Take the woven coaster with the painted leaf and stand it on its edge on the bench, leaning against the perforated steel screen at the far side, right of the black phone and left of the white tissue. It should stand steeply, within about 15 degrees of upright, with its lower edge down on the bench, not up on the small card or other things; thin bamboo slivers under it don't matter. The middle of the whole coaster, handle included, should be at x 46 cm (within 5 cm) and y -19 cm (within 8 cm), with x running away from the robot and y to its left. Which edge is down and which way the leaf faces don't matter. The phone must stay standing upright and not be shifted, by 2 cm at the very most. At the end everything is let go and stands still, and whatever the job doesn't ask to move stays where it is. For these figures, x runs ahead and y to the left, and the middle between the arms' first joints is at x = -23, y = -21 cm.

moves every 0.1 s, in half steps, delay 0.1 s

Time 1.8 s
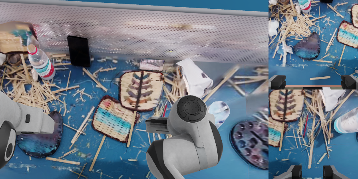C571 R532761303502600501599499490030e560647205 L420739301501600501600500492078e410654185

R433554523497506504500
R433560523496506501500
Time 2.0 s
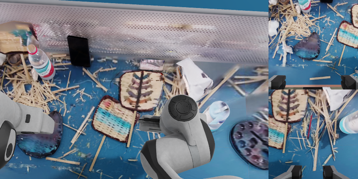C571 R527764304501600501599500488030e559647211 L420739301501600501600500492078e410654185

R435564525496506499500
R428570528498506500500
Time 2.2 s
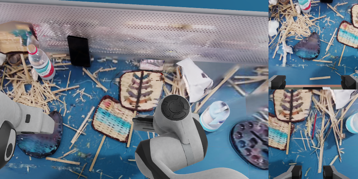C571 R523768305500600501599500487030e558647216 L420739301501600501600500492078e410654185

R441562524
R441570522
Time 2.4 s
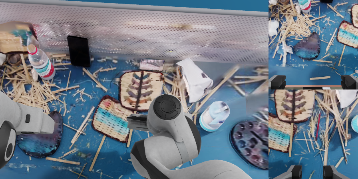C571 R518772306500600501599500486030e557648222 L420739301501600501600500492078e410654185

R441574524498504500500
R437582525498506498500
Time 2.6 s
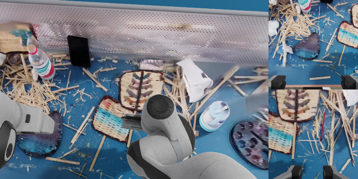C571 R514776307499600501599501485030e556650228 L420739301501600501600500492078e410654185

R446570521
R446576519
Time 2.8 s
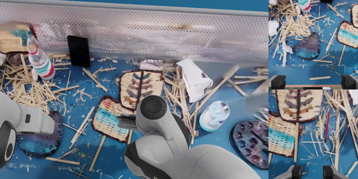C571 R510780309500600501599500484030e555651234 L420739301501600501600500492078e410654185

R449582521498506500500
R451588522500506500500
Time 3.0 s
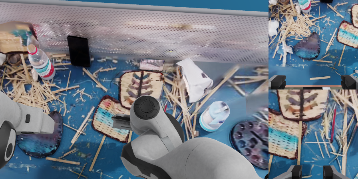C571 R506785309500600500599500483030e553654239 L420739301501600501600500492078e410654185

R462578520
R468576519
